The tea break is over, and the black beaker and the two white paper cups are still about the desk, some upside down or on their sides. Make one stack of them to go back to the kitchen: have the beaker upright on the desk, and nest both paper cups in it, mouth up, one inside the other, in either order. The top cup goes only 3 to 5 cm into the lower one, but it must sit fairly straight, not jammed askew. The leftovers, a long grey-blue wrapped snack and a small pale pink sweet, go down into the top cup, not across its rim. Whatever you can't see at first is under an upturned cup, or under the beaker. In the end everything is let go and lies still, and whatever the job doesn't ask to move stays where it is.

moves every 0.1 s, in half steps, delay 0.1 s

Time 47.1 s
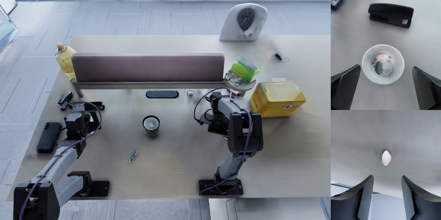C557 R582727363526596491538499593046 L400713374478548585597499526087

L487526528494498501500
L492516519
L494504515
L493490513
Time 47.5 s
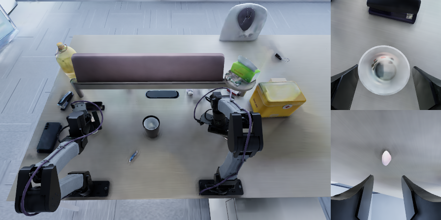C557 R582727363526596491538499593046 L399719376477552582596500526087

L493490513
L493492511
L493492511
L495494509
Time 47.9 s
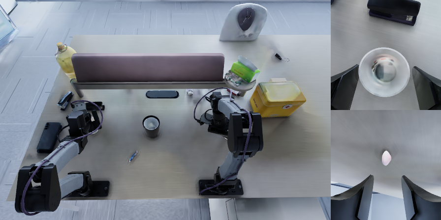C557 R582727363526596491538499593046 L398718377477551583596500527087

L499498506
hold
hold
hold
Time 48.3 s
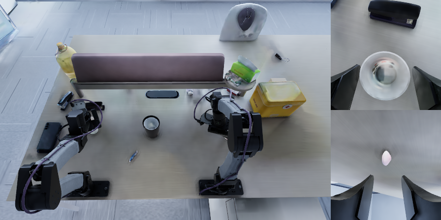C557 R582727363526596491538499593046 L398718378477551583596500527087

hold
hold
L500500500500500500460
L500502500500500500460
L500502498500500500460
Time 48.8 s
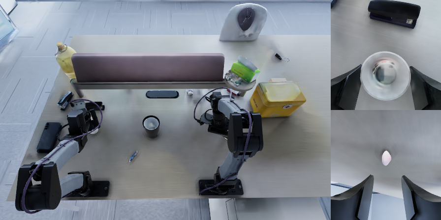C557 R582727363526596491538499593046 L398718378477551583596500527075

L500502498500500500460
L500502498500500500460
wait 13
L502500482490500499490
L504498467480502498490
L522466469482510498490
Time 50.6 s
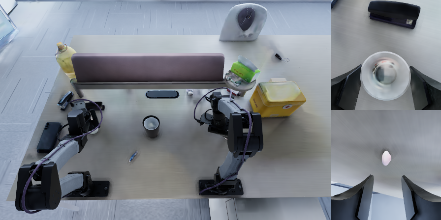C557 R582727363526596491538499593046 L398717377477551583596500527075

L540434477488516499490
L580418480494532499490
L618422476494546501490
L641436465492556501490
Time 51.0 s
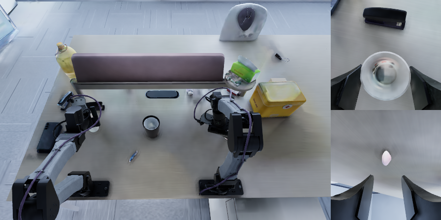C557 R582727363526596491538499593046 L405706376485551585598500518075

L644440460490558501490
L642438461490558501490
L641432463492558503490
L639432463494558503490
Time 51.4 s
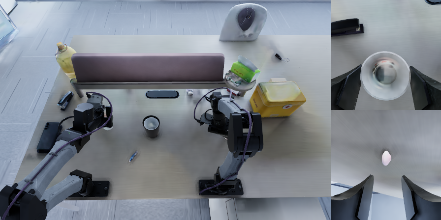C557 R582727363526596491538499593046 L429695373513550586599500485075

L635440464494556503490
L615454468492546503490
L598458474494538503490
L556476481495522505490
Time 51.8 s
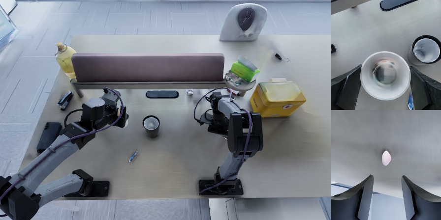C557 R582727363526596491538499593046 L450684370537548580591500458075

L526490485495512505490
L507500487495506505490
L505502487493504505490
L505500489495504505490
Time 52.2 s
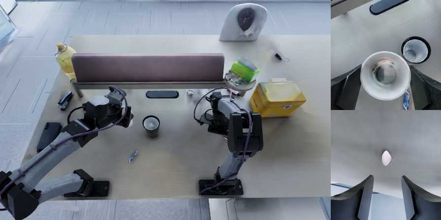C557 R582727363526596491538499593046 L455681369542548577588500452075

L505500489494504503490
L505498491
L503500494
L502500496
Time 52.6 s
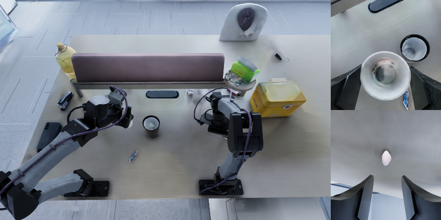C557 R582727363526596491538499593046 L455681368542550576587500451075

hold
hold
hold
hold
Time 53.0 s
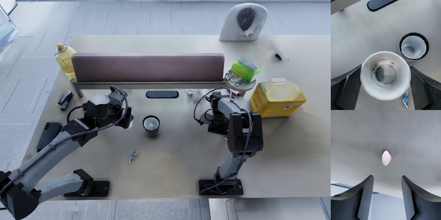C557 R582727363526596491538499593046 L455682367543551575587500451075

L522484519513494490490
L544468535524488481490
L571472540527488477490
L579484541525486475490
L578508533519488478490
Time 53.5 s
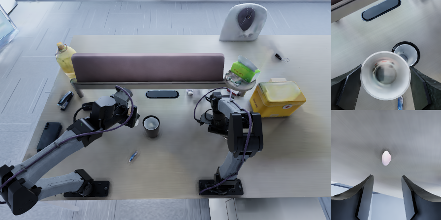C557 R582727363526596491538499593046 L464679369547544577586499448075

L574526525514490482490
L557526523510488485490
L543518523510488485490
L529520521507488489490
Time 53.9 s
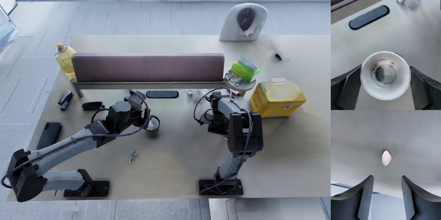C557 R582727363526596491538499593046 L477684370550539577585498447075

L524528515503490492490
L511526511501490494490
L501518510501490494490
L493508509503488494490
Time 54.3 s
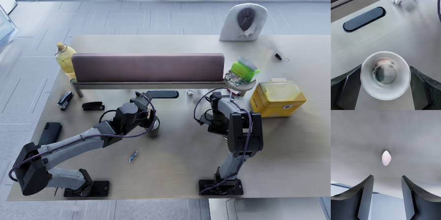C557 R582727363526596491538499593046 L482687371550538578584498446075

L493506509503490494490
L491508509503490494490
L491510509501490494490
L493508507502492496490
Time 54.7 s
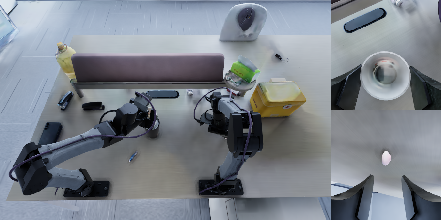C557 R582727363526596491538499593046 L482688372549537579585497448075

L495500507502494496490
L497500504
hold
hold
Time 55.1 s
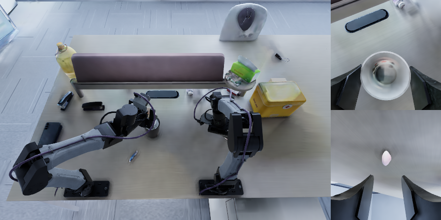C557 R582727363526596491538499593046 L481688372548536580587496450075

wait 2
L500512500498500504490
L500520502497500506490
L502532504493500509490
L502538504493500509490
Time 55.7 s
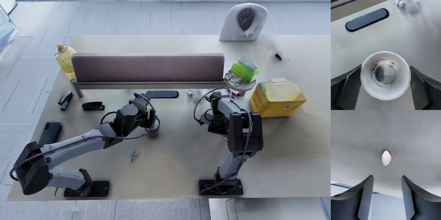C557 R582727363526596491538499593046 L481689373547537580587496451075

L504540503493500509490
L504538503493502509490
L505540505493500509490
L507540505491500511490
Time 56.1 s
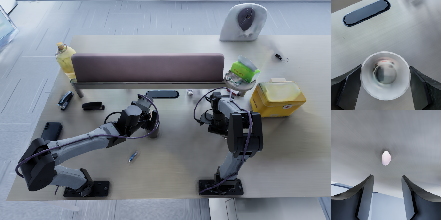C557 R582727363526596491538499593046 L482695373545542579587498451075

L508540503491502511490
L507536505493502509490
L505518505497500506490
L504508502
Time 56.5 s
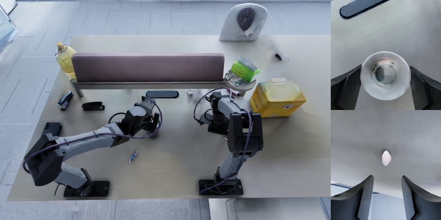C557 R582727363526596491538499593046 L483702374543547577587501451075

hold
hold
hold
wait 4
L502496500
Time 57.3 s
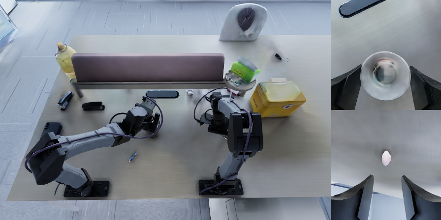C557 R582727363526596491538499593046 L483703374542548577587501451075

hold
hold
hold
hold
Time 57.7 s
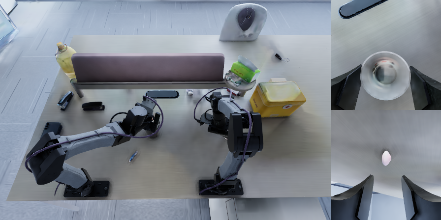C557 R582727363526596491538499593046 L483703374542548577587501451075

hold
hold
hold
R505522505504502502500 L500498500500502500514
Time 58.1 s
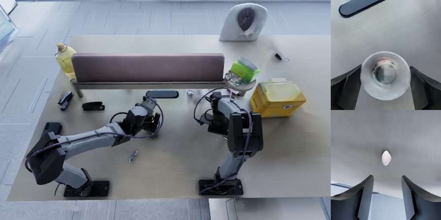C557 R582727363526596491538499593046 L483703374542548577587501451075

R508542513508506501500 L500498500500502500513
R511558507506508501500 L496506498496502502513
R514566498502508500500 L491512495495502505500
R515558488500508500500 L493498495495500505500
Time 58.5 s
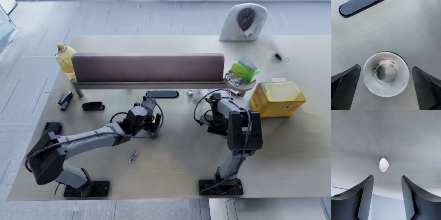C557 R582732364525596492539498592046 L483703374542549577587502451086

R512548484498506500500 L494482497
R509532489 L493470495
R505520493 L489468491496500502500
R504512498 L478462481493498505500
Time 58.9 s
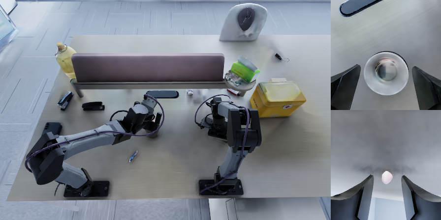C557 R584737362525596490541499591046 L483702374541551576587503451087

R503510496 L470448471493496505500
R503510494 L455444447492494501482
R503510494 L440454423488492501482
R503510494498502500460 L427480398484490502466
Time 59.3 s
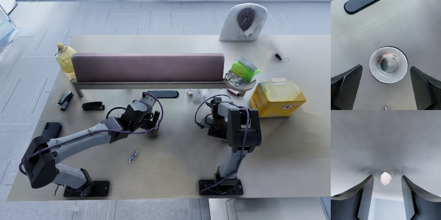C557 R584738362525596490541499591046 L480695370539554574587504451075

R502506496498502500460 L420506387482490502477
R500504498500500500471 L417550383480490502486
R500502498500500500489 L416588385476488505500
R500502498500500500489 L421614397477488507500
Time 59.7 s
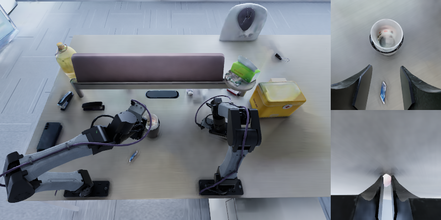C557 R584739362525596490541499591011 L471691353540557572587500451047

R500502498500500500489 L428622406478486505500
L433630415481488506500
L436632421483490506500
L442622433485492508500
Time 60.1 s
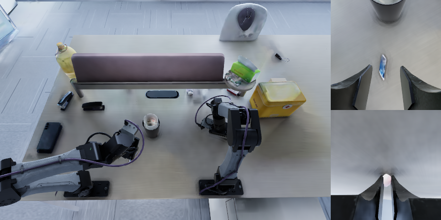C557 R584739362525596490541499591011 L462709337537566565587499451047

L446608440489496509500
L464568466495494505500
L474538485496492500500
L484516500500490498500
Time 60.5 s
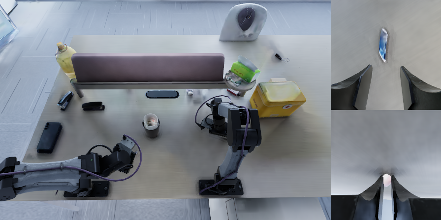C557 R584739362525596490541499591011 L456723328535571561586502449047

L484514502500490498500
L484514502500492498500
L484514502500492498500
L486512502
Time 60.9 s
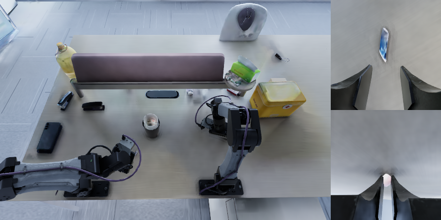C557 R584739362525596490541499591011 L455724328534571561587501451047

L492508501
L498504500
L500502502
hold
